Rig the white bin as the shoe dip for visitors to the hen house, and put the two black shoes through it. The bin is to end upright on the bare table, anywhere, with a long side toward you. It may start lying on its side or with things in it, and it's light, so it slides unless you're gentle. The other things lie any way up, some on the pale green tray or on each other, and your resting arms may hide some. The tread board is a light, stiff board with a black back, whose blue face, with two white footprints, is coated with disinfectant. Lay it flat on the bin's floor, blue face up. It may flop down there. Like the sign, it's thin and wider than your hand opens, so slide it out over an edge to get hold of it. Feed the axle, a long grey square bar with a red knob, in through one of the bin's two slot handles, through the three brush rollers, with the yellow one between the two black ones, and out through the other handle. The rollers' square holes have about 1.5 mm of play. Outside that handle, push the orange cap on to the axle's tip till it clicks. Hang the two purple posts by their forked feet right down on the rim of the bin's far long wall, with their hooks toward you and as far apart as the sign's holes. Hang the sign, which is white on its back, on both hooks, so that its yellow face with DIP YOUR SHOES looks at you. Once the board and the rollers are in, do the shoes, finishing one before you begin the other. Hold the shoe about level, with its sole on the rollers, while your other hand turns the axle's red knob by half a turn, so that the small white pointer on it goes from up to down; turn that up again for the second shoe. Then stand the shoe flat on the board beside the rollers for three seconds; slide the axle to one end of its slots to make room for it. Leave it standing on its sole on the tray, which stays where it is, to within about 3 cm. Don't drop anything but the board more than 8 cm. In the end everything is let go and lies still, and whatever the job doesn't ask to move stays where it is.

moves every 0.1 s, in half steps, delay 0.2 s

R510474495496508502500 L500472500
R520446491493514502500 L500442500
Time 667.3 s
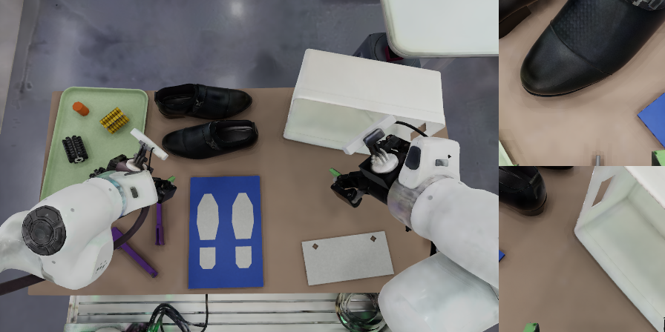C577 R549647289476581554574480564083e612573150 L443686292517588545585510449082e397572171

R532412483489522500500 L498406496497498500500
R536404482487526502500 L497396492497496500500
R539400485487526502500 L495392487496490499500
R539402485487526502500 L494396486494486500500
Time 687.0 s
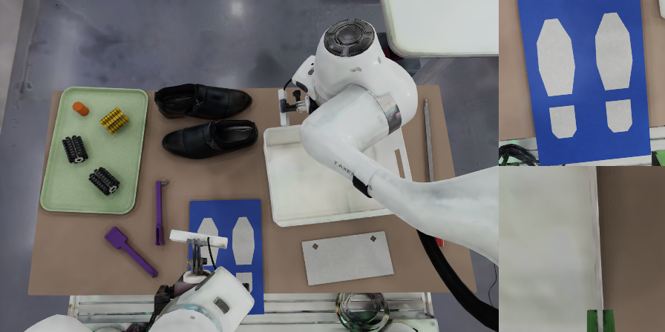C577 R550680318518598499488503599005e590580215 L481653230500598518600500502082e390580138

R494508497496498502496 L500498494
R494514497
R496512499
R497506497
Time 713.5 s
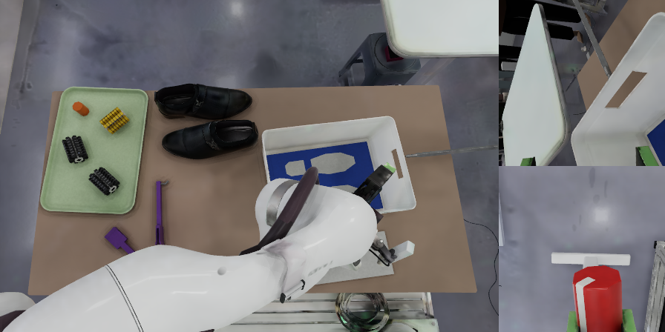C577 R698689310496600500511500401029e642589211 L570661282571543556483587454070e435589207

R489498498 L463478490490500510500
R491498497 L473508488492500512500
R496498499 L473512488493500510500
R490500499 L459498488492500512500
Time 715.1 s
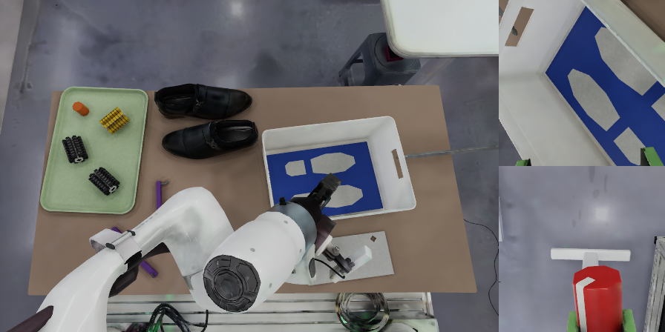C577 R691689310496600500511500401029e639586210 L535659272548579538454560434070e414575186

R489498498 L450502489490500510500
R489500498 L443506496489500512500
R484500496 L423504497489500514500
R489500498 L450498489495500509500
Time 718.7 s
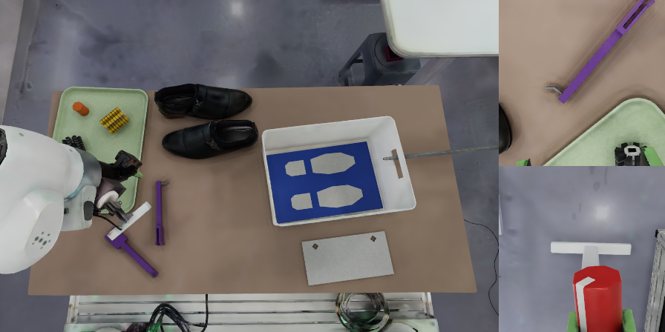C577 R683689309496600500510501401029e635583208 L430669278508600506436510424070e394572162

L462512517497500503500
L453518521499500504500
L430526530496500504500
L455518524
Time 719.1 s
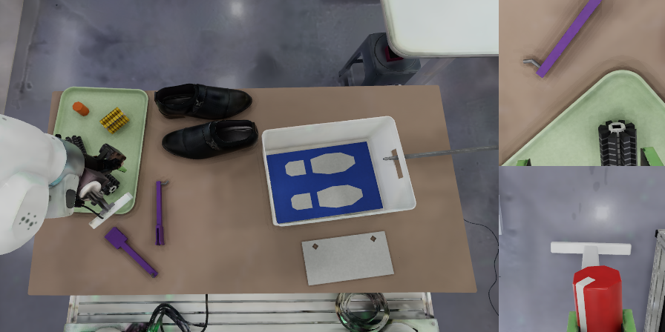C577 R683689309496600500510501401029e635583208 L419672282505600504435506424070e395572167

L462514522497500503500
L455516521
L446522526497500503500
L457520522
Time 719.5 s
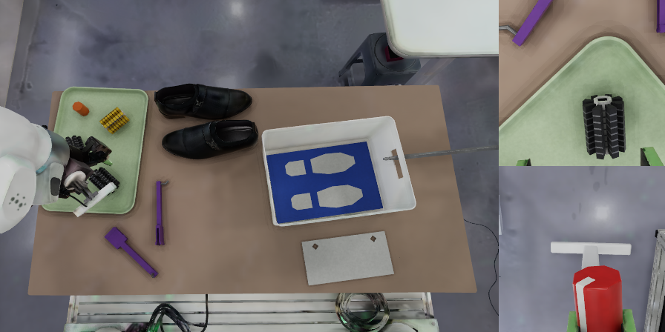C577 R683689309496600500510501401029e635583208 L409676287503600502435504424070e395572173

L481508512499500504500
L480506509
L479508511
L478510512
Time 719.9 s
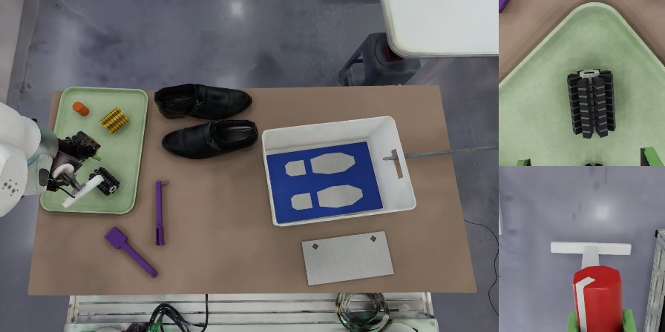C577 R683689309496600500510501401029e635583208 L401679290501600501435502424070e395572178

L483508509
L487504507499500501500
L487504507
L485506508
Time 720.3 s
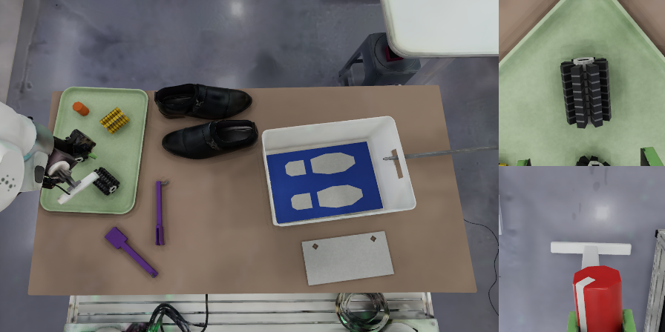C577 R683689309496600500510501401029e635583208 L397681292501600501435501424070e395572180

L486506506
L490504505
L496502504
hold
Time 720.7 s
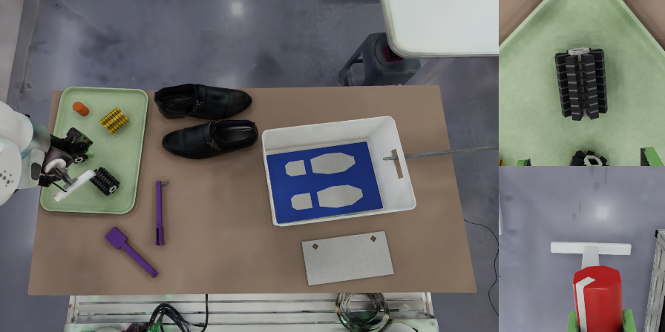C577 R683689309496600500510501401029e635583208 L395682293500600500435500424070e395572182

hold
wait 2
R472500498 L508528491
R445500495 L516554483
R429498494 L522574477
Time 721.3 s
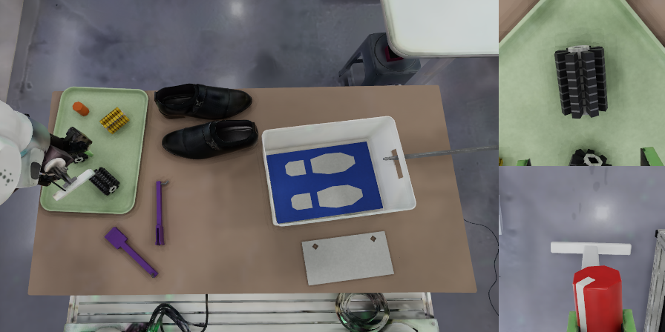C577 R682689309495600500511500401029e633582207 L395683293500600500435500424070e395572183

R436498495501498499490 L522568480
R455500496 L517550485
R449502496 L511546491
R436500495 L507550496
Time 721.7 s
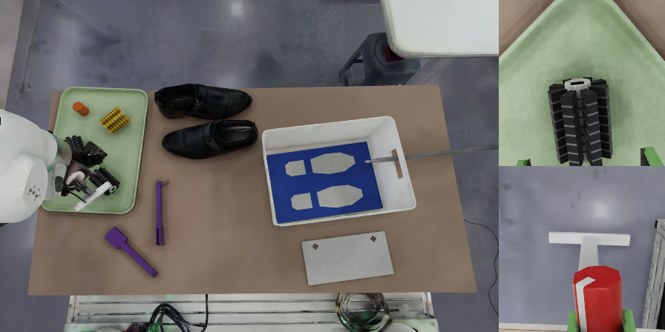C577 R670688308496600500512500401029e628579205 L399696289500600500435500424070e396573185

R449500496 L504538498
R452498496 L503538500
R447500494 L501538499
R450502497 L501536499
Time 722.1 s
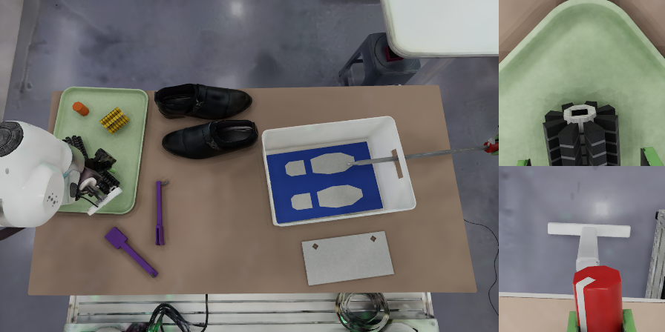C577 R658688306496600500512501401029e621576203 L400705288500600500435500424070e397574191

R452498496 L501518501
R459500497500500500490 L501496501
R450500497 L501494499
R458498498
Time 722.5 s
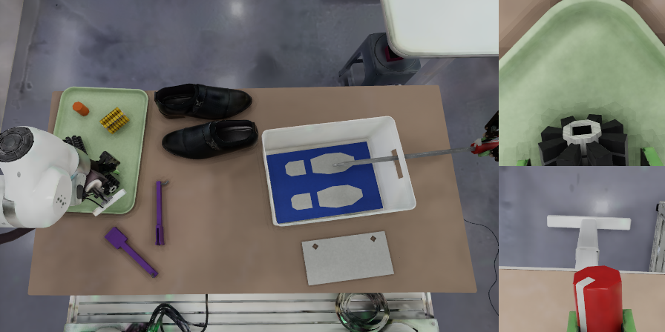C577 R647688306495600500512500401029e617574201 L400710288500600500435500424070e398574194

R470500497
R477502498
R479500499
R483498500
